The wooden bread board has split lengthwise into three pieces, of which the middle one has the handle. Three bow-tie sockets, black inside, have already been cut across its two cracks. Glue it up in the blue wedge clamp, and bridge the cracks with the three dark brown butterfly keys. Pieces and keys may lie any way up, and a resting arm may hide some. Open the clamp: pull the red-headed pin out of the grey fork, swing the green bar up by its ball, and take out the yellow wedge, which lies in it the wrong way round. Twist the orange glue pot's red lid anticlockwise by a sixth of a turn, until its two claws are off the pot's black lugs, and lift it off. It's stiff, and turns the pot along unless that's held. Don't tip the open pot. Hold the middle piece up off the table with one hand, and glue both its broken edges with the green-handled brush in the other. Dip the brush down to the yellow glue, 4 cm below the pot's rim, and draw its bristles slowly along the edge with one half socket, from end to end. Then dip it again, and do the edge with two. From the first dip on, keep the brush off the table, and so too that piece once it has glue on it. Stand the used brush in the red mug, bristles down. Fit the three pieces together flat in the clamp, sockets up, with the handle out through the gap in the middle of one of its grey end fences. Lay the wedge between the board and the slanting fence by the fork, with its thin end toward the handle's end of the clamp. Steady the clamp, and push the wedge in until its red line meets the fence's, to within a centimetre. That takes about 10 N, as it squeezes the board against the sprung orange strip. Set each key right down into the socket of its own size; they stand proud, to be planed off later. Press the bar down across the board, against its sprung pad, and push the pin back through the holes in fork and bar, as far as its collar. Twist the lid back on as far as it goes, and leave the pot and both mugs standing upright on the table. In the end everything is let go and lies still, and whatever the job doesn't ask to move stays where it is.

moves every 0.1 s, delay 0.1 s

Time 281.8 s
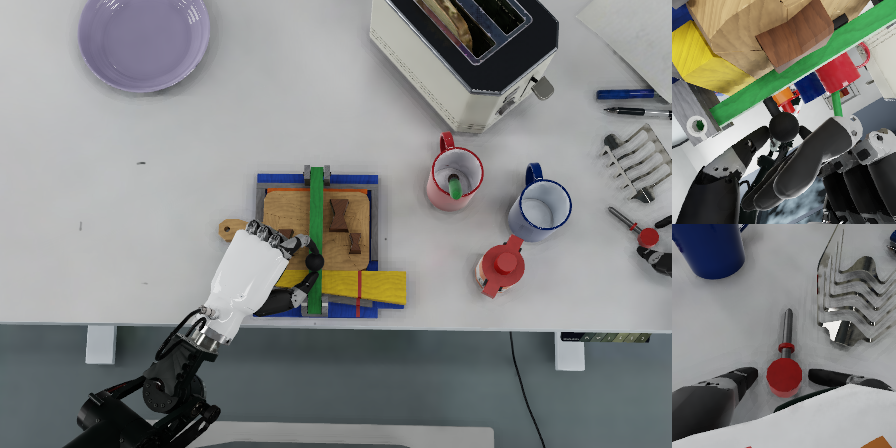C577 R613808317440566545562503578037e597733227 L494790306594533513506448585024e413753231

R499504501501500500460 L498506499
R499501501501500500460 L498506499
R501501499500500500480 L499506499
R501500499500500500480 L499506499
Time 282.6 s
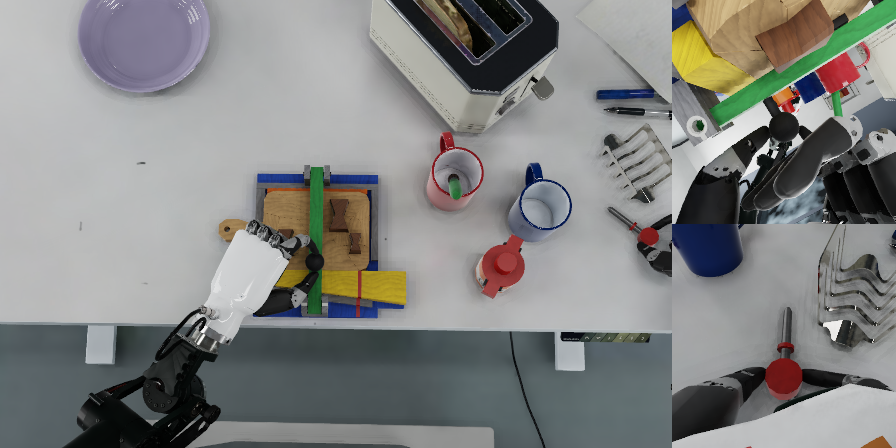C577 R613809318440566545562502579025e597734228 L494790306594533513506448585024e413753231

L498506499
L498506499
L499506499
L499506499
L499506499
R500496500 L498506499
R500492500 L498506499
R495483495501498502490 L499506499
R491477490501496502490 L499506499
R484476480500493502490 L499506499
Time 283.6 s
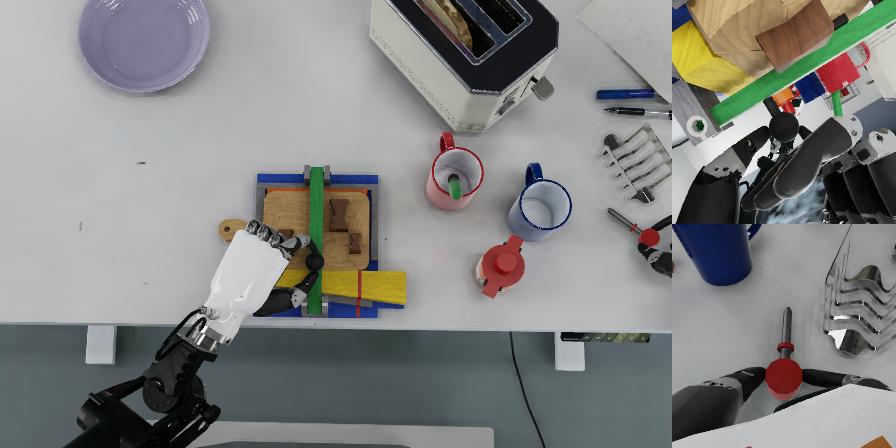C577 R611805316439566544560503580025e599732223 L494790306594533513506448585024e413753231

R475475472500490503490 L498506499
R474481472500490502490 L498506499
R476487476500492501490 L499506499
R475488478500493501490 L499506499
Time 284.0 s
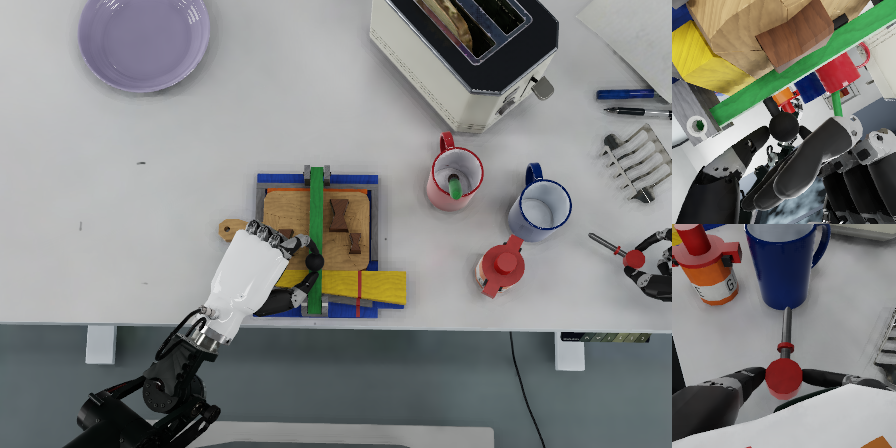C577 R601796306432564535549505587025e605725212 L494790306594533513506448585024e413753231

R484492486501495501490 L499506499
R483492488501495501490 L498506499
R476489485501494500490 L498506499
R471488483500494500490 L499506499
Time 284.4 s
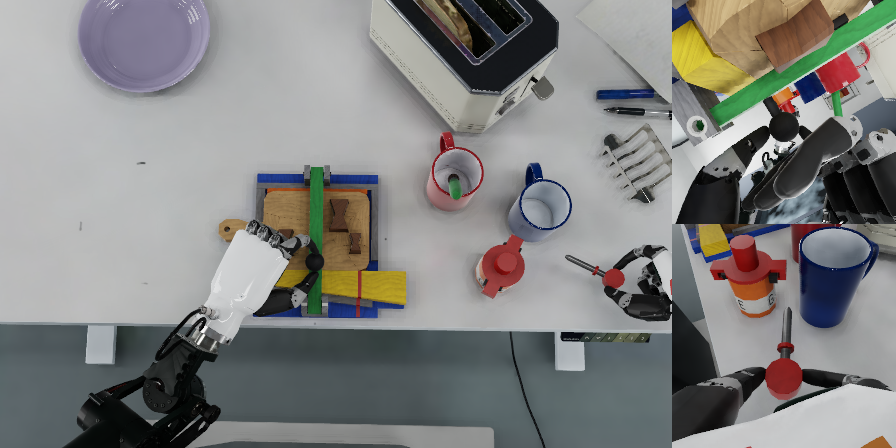C577 R592793299428563529541504591025e607721206 L494790306594533513506448585024e413753231

R481493489500496500490 L499506499
R480493491501496500490 L499506499
R474491489501495499490 L498506499
R468490486500494499490 L498506499
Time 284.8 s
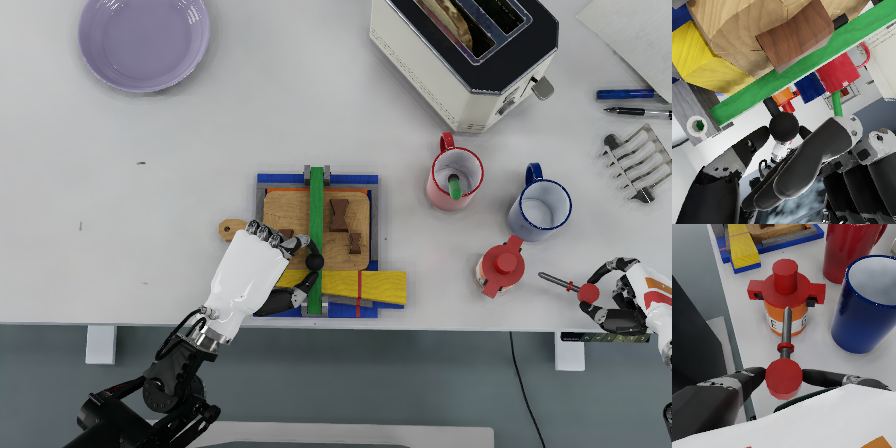C577 R582789294427564524535504594025e608718202 L494790306594533513506448585024e413753231

R480493492500496500490 L499506499
R478495494501496500490 L499506499
R471495492501495499490 L499506499
R464494490500494500490 L498506499
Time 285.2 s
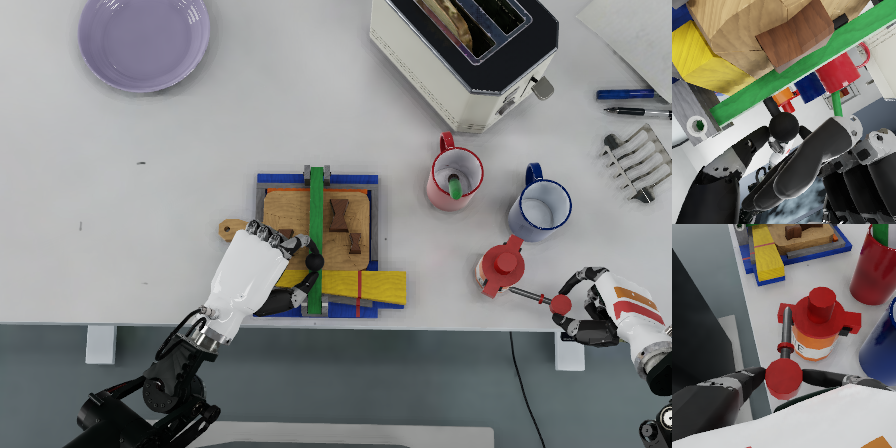C577 R572787290426565519528504596025e609717201 L494790306594533513506448585024e413753231

R477496495500496501490 L498506499
R476497498500496501490 L499506499
R469499497500495500490 L499506499
R461498496501494501490 L499506499
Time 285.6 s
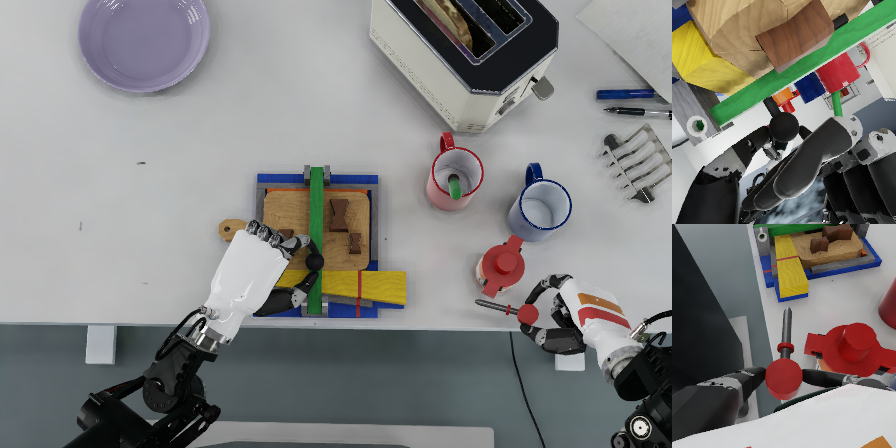C577 R561787287426566513521505598025e608719202 L494790306594533513506448585024e413753231

R475498499501496501490 L498506499
R475500501500496501490 L498506499
R469504502500495501490 L499506499
R461503502500494502490 L499506499
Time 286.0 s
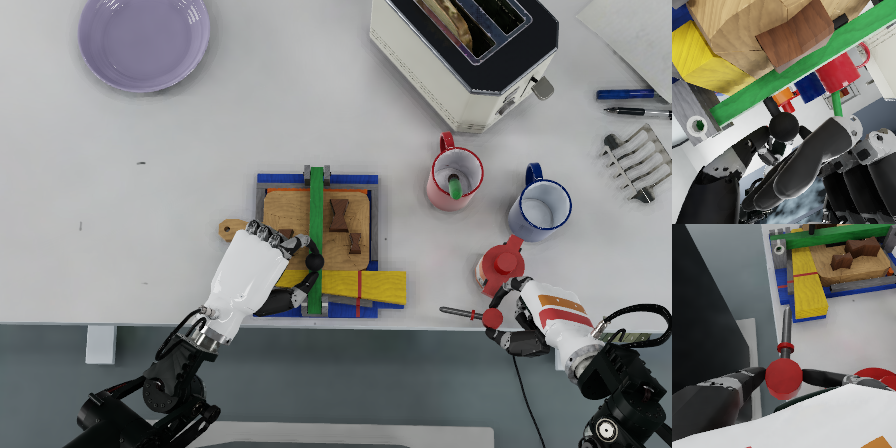C577 R549788286425566508515505599025e606724205 L494790306594533513506448585024e413753231

R475501502500496502490 L499506499
R476503504500495502490 L498506499
R471510506500495502490 L498506499
R466510507500494503490 L499506499
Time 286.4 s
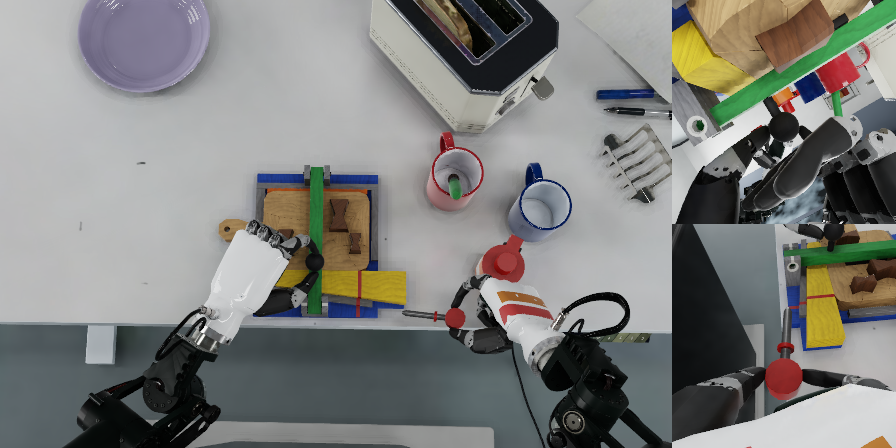C577 R538790287424565501507506600025e602731210 L494790306594533513506448585024e413753231

R478506505500496502490 L499506499
R482506507500497502490 L499506499
R482508507499497503490 L498506499
R482507506500497503490 L498506499
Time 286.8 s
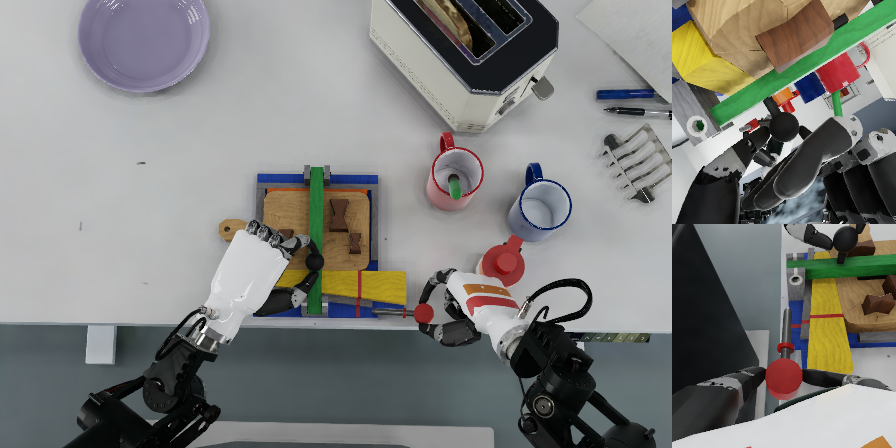C577 R529794289422563496501508600025e597737215 L494790306594533513506448585024e413753231

R486506506500497502490 L499506499
R488504504 L499506499
R492502504 L499506499
R493502504500499501490 L498506499
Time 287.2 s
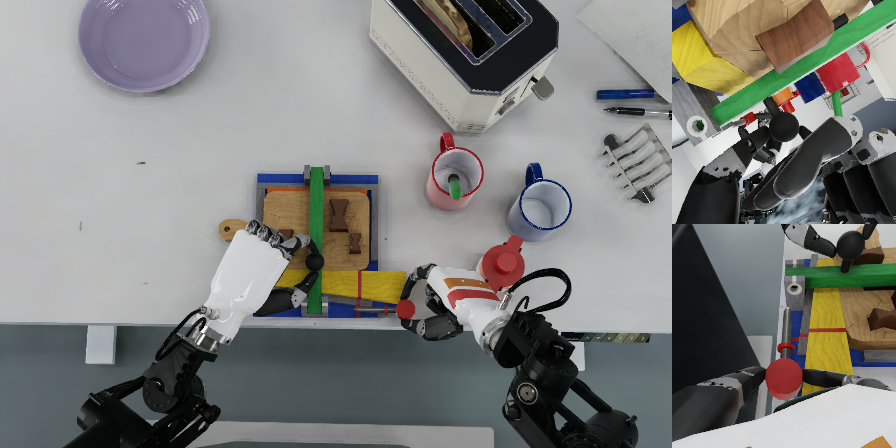C577 R523797291421561493497508600025e594740218 L494790306594533513506448585024e413753231

R494503504 L498506499
R493502504501498502490 L499506499
R493502504 L499506499
R494503504500499501490 L499506499
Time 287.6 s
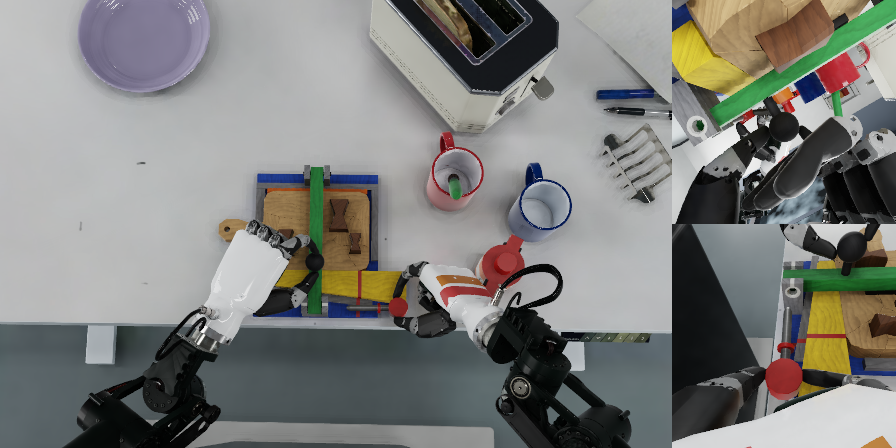C577 R521798292420560491495508600025e592741220 L494790306594533513506448585024e413753231

R495501502 L498506499
R498499502 L498506499
R499499501 L499506499
R499499501 L499506499
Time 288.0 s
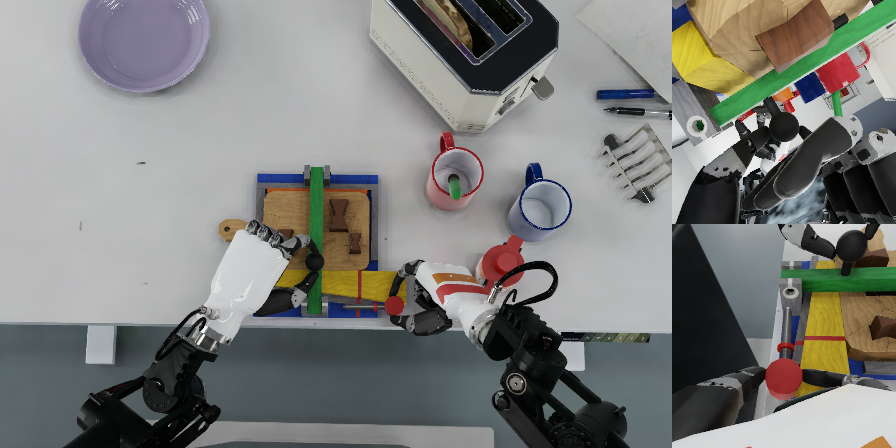C577 R520799292420559491494508600025e591742221 L494790306594533513506448585024e413753231

R499499501 L499506499
R499499501 L498506499
L498506499
L499506499
L499506499
R497500501 L499506499
R495501501 L498506499
R493502500 L498506499
R492502500 L499506499
R490501500 L499506499
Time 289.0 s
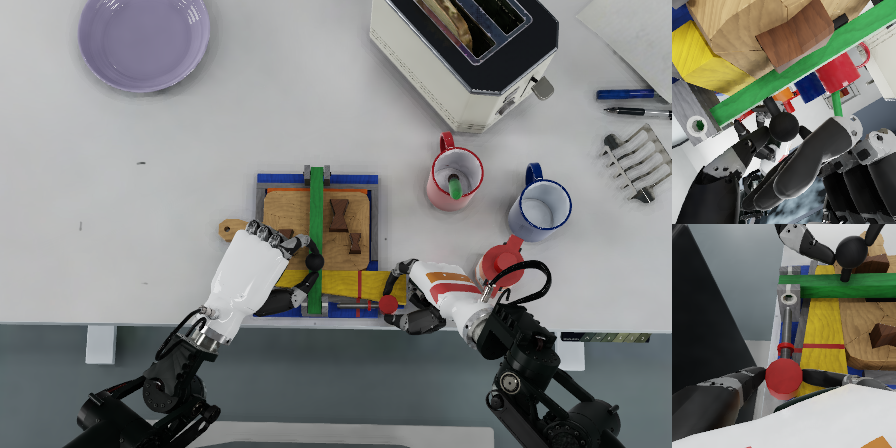C577 R518799293420559491494508600025e590743221 L494790306594533513506448585024e413753231

R489501501 L499506499
R488500500 L498506499
R487500500 L498506499
R485499500 L499506499
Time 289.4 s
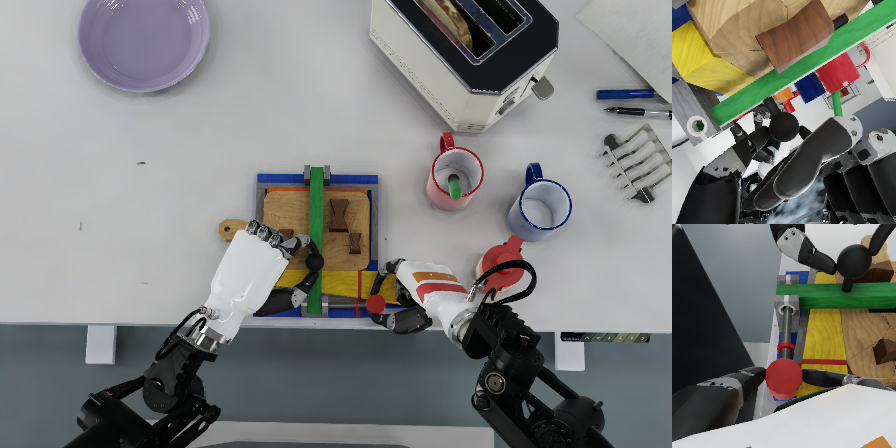C577 R513800293420559491495508600025e587745223 L494790306594533513506448585024e413753231

R486499500 L499506499
R490500500 L499506499
R492500500 L498506499
R493500500 L498506499
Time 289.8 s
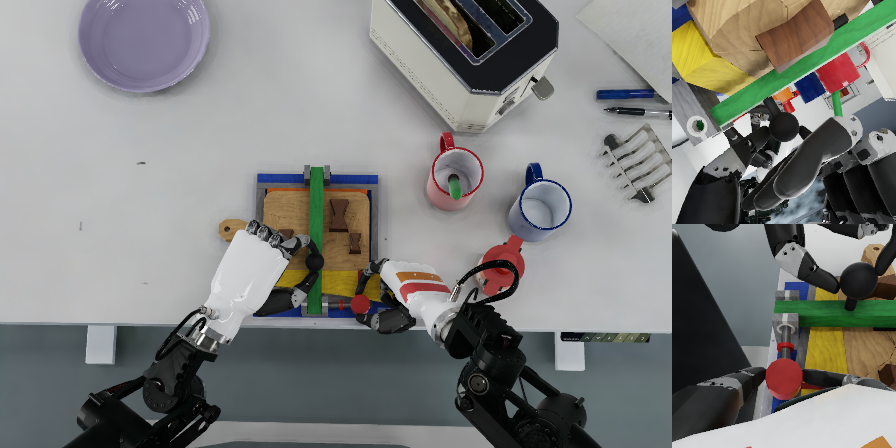C577 R508800293420559491494508600025e585747224 L494790306594533513506448585024e413753231

R493500500 L499506499
R494500500 L499506499
R494500500 L499506499
R494500500 L498506499
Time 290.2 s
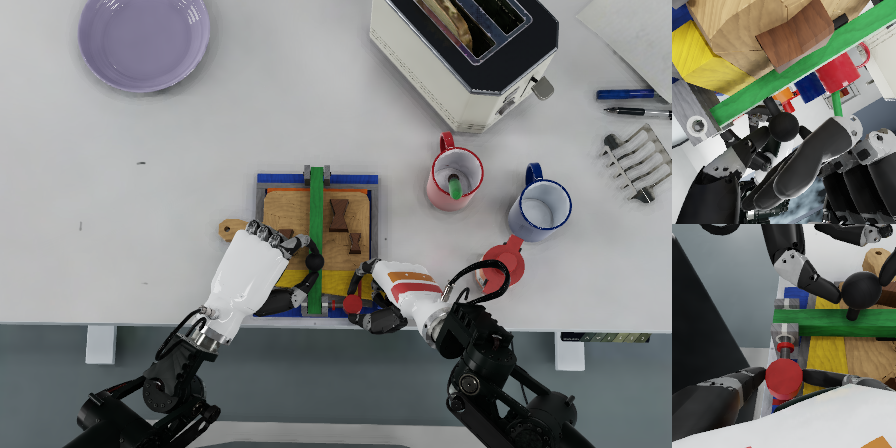C577 R506800293420559491494508600025e583747225 L494790306594533514506448585024e413753231

R495500500 L499506499
R496500500 L499506498
R496500499 L500506498
R497500499 L500506498
